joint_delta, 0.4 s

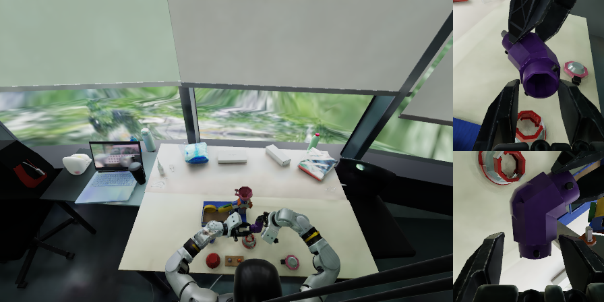R joints -84 -60 63 14 -3 -37 65, 336 -71 159, 27 42 -87, 28 83 49, 45. L joints -52 49 -38 -4 -59 28 -35, 309 -17 146, 21 -93 -31, -96 -26 12, 29. Camera -73 66 1016, 70 4 -71, 6 -100 0

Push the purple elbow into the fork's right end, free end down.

R478468488493552481540501 L500500500500500500500471
